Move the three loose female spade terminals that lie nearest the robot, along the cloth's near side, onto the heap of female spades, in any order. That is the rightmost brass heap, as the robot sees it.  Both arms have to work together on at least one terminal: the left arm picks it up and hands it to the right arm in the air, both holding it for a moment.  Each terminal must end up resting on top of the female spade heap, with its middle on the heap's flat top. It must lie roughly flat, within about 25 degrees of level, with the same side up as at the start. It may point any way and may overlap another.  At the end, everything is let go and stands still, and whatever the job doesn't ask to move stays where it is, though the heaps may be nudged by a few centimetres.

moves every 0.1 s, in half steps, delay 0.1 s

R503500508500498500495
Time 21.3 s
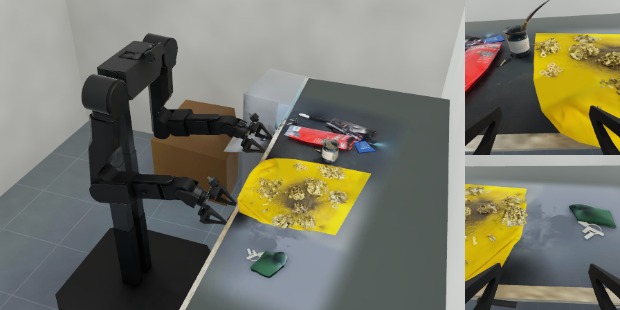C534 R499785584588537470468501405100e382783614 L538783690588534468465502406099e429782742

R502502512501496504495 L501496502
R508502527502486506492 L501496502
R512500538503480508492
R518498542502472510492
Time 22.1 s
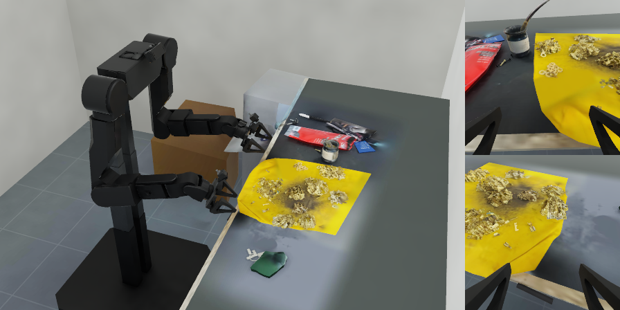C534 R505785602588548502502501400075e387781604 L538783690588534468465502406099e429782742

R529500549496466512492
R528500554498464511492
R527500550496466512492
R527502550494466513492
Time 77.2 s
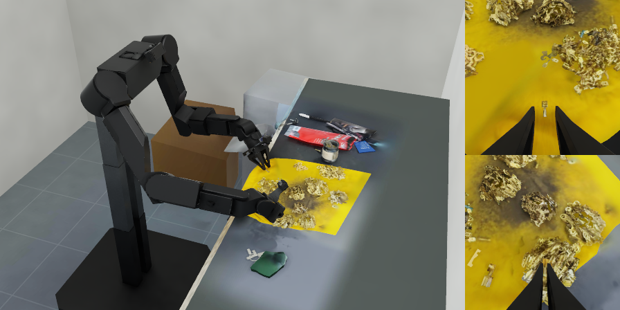C534 R544793592557571541559500419004e442744569 L535796666547570447426499433023e455778742

R499508515 L496510500
R499506515 L496512501
R499506515 L498512501
R499506515 L498512501
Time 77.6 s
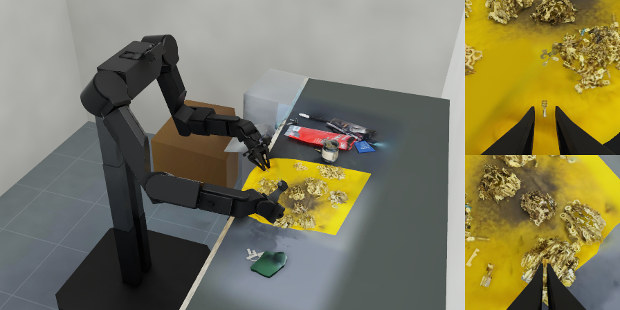C534 R544793592557571541559500419004e442744569 L535797666547570447426499433023e455778742

R499506515 L496512500
R499506515 L496508500
R501504515 L496508500
R503502514 L496508500
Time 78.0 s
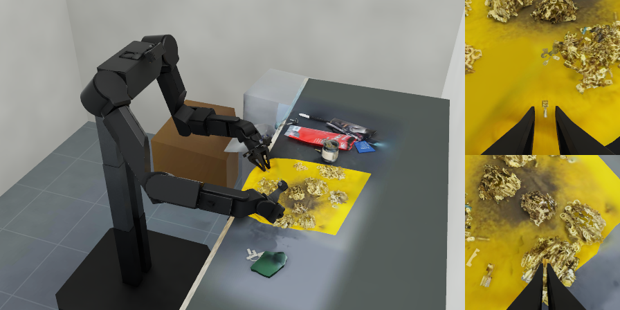C534 R544793592557571541559500419004e442744569 L535797666548570447426499433023e455778742

R502500510 L496508500
R500502506 L496508500
R500502504 L496508500
L496508500
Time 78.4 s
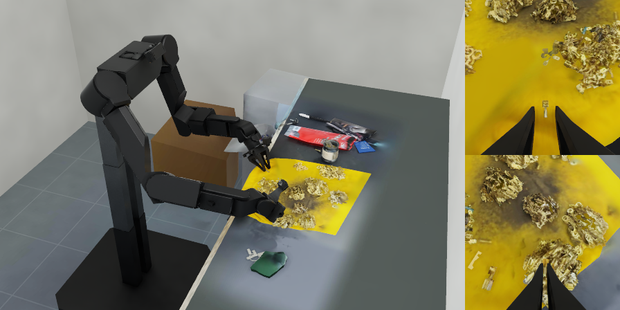C534 R544793593557571542559500419004e443744569 L536797666548570447426500433023e455778742

R500500504 L496508500
R500500504 L496508500
R501500504 L496508500
R501498504 L496506500
L496506500
R501500504 L496506500
R501500504 L496506500
L496506500
R500502506 L497504499
R501500508 L498504501
R503500508 L498504501501500502495
R503498508 L498504501501500502495
R500500506 L498504501501500502492
R500502504 L497502499501500502492
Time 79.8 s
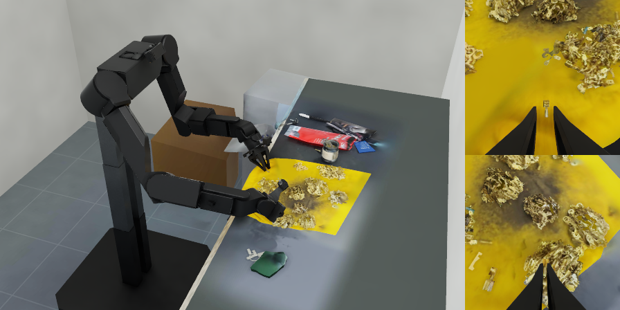C534 R544793593557571542559500420004e443744570 L536797666548570447426500433017e455778742

R502498506 L497502499501500502493
R502498506 L497502497501502502495
R502500506 L494504496500502500495
R500500506 L494504496500502500495
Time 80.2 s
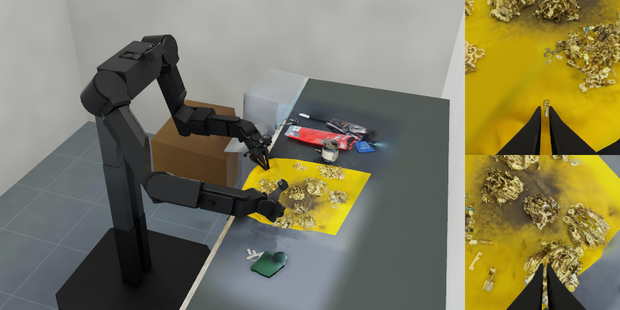C534 R544793593557571542559500420004e443744570 L536797666548570448426500432004e455778742

R500500504 L495504498501500502495
R500500504 L495504498
R502498506 L494502496
R501498504 L494502496
R502498506 L494502496500502500506
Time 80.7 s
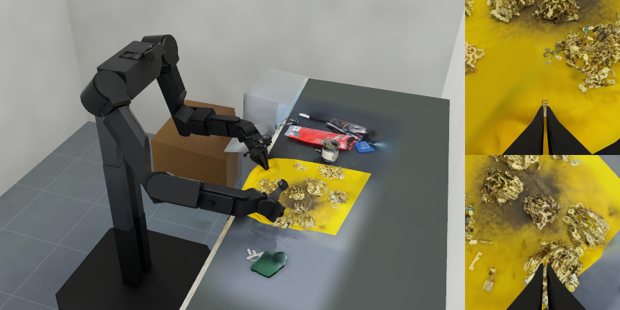C534 R544793593557571542559500420004e443744570 L536797666548570448426500432003e455778742

R502498506 L497502497
R500500506 L497504497
R502500506 L495504498
R502498506 L495504498
R501500504 L495504498
R500500504 L495504498
R500502504 L495504498
R500500506 L495504498
R501500504 L495504498
R502498506 L497498497
R501500504 L497494497
R500500504 L497488497
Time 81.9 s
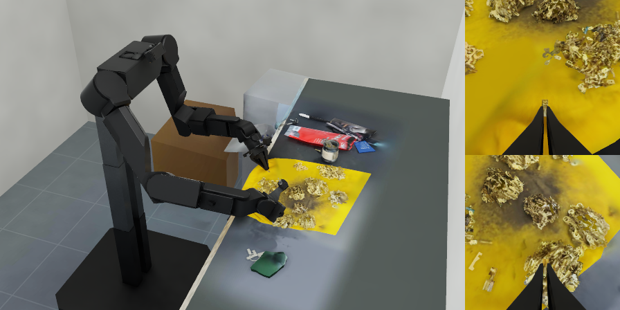C534 R544793593557571542559500420004e443744570 L536797666548571448426500433003e455778742

R500500504 L497484497
R501500504 L499484496
R501498504 L500484496
R501500504 L500486496
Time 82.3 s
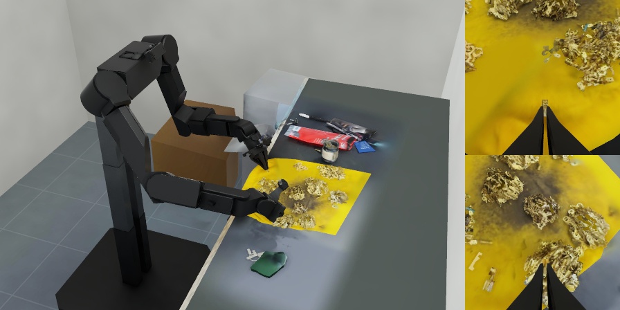C534 R544793593557571542559500420004e443744570 L535797667547572449426501433003e455778742

R500500506 L501486497
R500500504 L501490497
R501498504 L501492497
R501498504 L503492497
R501500504 L501492497
R501500504 L501492497
R501500504 L501492497
R500502504 L503492497
R500502504 L501492497
R501500504 L503492497
R501498504 L501492497
L503492497
R500500504500498500514 L503492497
R501500504500498500512 L503492497
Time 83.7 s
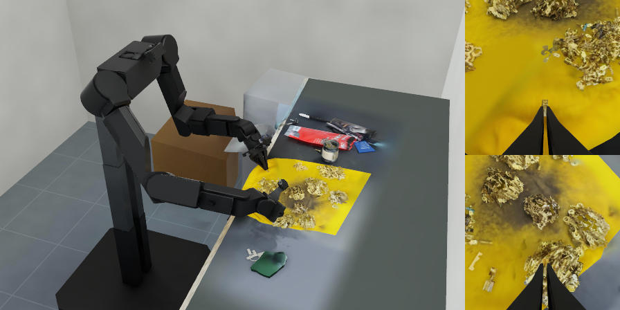C534 R544793593557571542560500420008e443744570 L535797666547572448426500433003e455778742

R501502502500500500507 L503492497
L503492497
L503492497
L502494499
R501490504 L502496499
R501482504 L502496499
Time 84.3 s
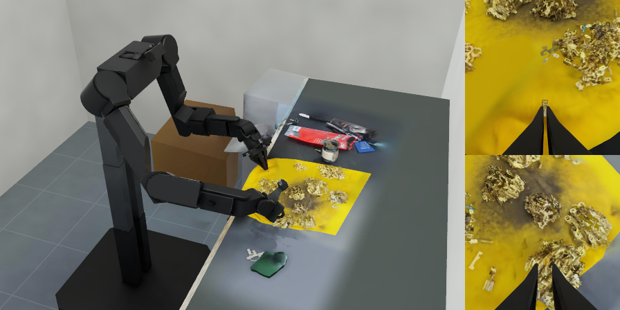C534 R544793594556571542560500420015e443744570 L535797666547572448426500433003e455778742

R495464508502494495505
R491452510504492492505
R469458516507482489500
R446476516510476488500
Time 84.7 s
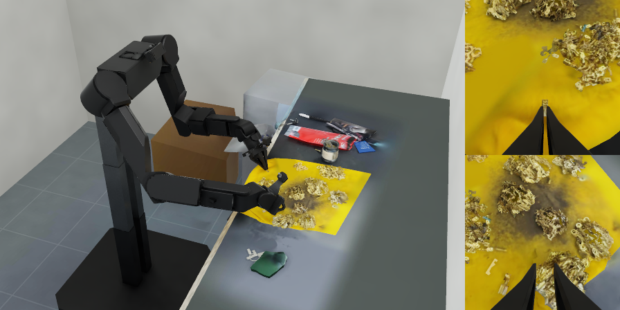C534 R543785600555567550567499426020e441745569 L535797666547572448426500433003e455778742

R431498515513474489500
R427506523513472489500
R456506508506484493500
R457506510507484495500
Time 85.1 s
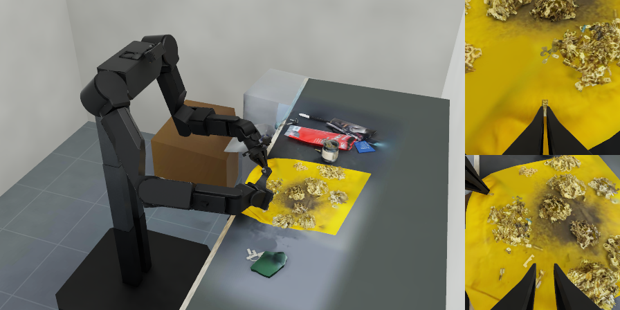C534 R532784607549557565580500440020e436746566 L535797666547571448426500433003e455778742

R442504521512474491500
R452512507505484496500
R458516507504486500500
R456504518509480497500
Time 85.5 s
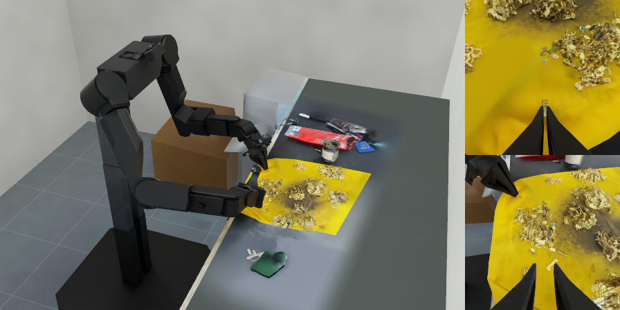C534 R524783613541549577588500453020e434747566 L535797666547571448426500433003e455778742

R464506513508484497500
R473508512506488498500
R476510515504490499500
R479510518504492500500
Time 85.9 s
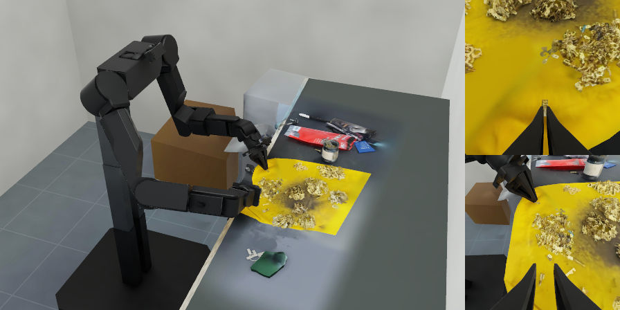C534 R520783617534544583593499462020e434747566 L535797666547571448426500433003e455778742

R486508520504494500500e502492493
R494506519e506488493
R494504513
R502492499
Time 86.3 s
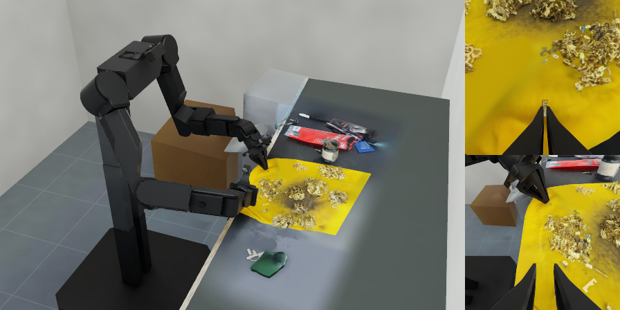C534 R517786622530542585594502466020e434747566 L535797666547571448426500433003e455778742

R503492501
R505492502
R504494505e506488493
R505494507e506488493
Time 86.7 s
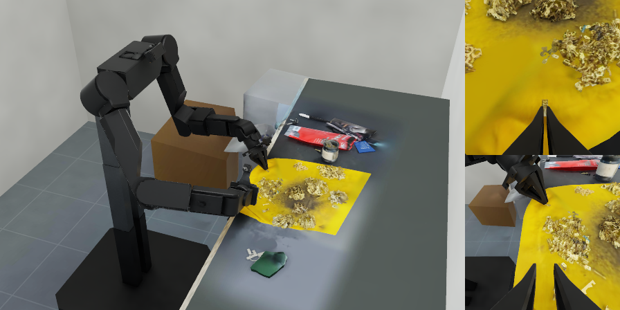C534 R518786623532542585593502464020e435747566 L535797666547571448426500433003e455778742

R498494501
R504488492
R505486492
R505488490
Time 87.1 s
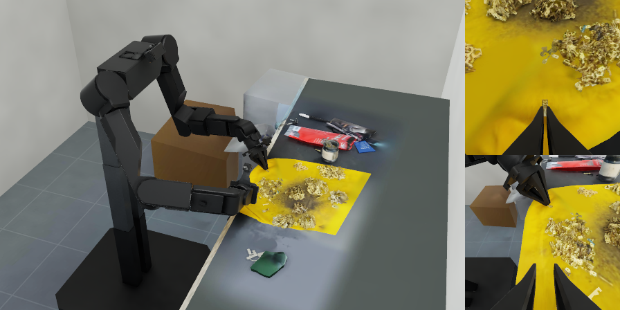C534 R517787624530543585594502466020e435747566 L535797666547571448426500433003e455778742

R505488490
R505488490
R505488490
R505488490
R505488490
R505488490
R505488490
R505488490
R505488490
R505488490 L500494500
R505488490 L501488502
R505488490 L499474498497506499500
R505488490 L500464494497512497500
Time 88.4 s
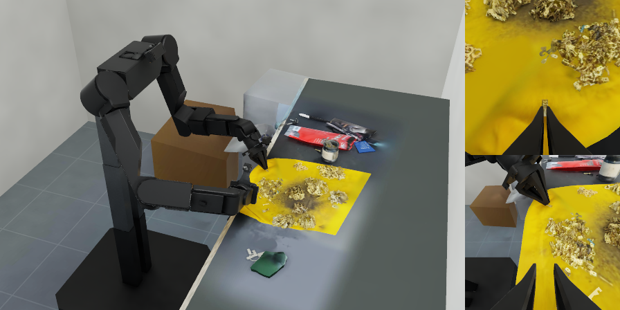C534 R517787624530543585594502466020e435747566 L533796665545572446424498435003e455778743

R505488490 L501462487495520493500
R505488490 L499466481493528492500
R505488490 L495482476493532492500
R505490490 L491496469493536494500
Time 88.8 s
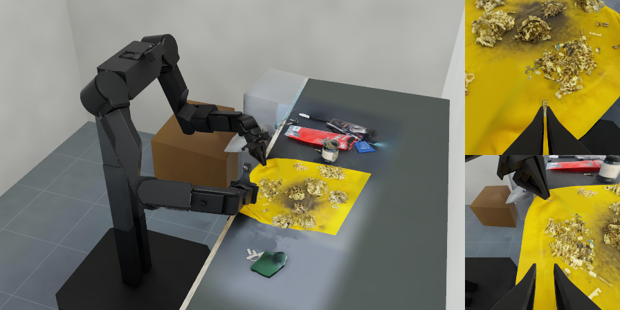C534 R518786625530542585594502466020e436746566 L532786660538564433413499450003e460776744

R502496489 L491508469495536498500
R500498489 L497518474497532499500
R500500489 L497520474496532500500
R500500489 L493518470494534502500
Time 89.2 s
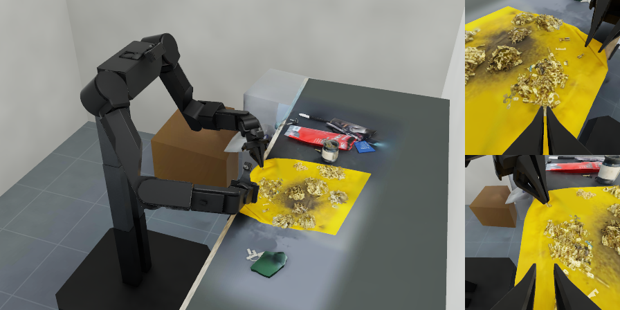C534 R518785625530542585594501466020e436746566 L528784651520556420403501476003e469772745

R500500489 L497522474497532503500
R500500489 L499520473496532501500
R500500489 L497520474495532504500
R500500489 L499522473495532504500
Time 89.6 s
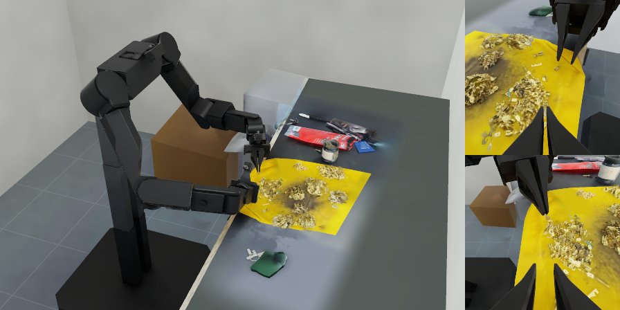C534 R518785625530542585594501466020e436746566 L524784643499549413400502503003e478767742

R500500489 L498522471496532506500
R500500489 L498522471498530505500
R500500489 L501522480501516504500
R499500492 L503520484502512506500
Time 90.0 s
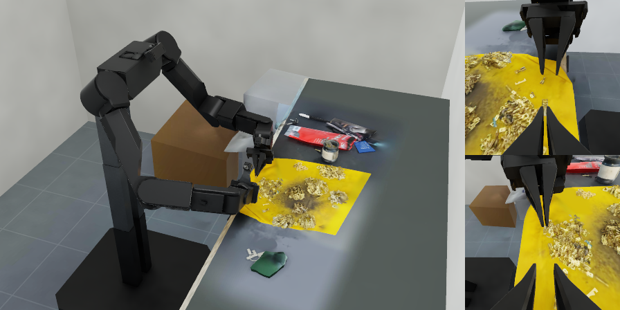C534 R518785624531543585594501466020e436746566 L523784636480544412403503523003e488761736

L497518486500516504500
L501518485502512506500
L503510486501506504500
L499516492503504503500e521480494
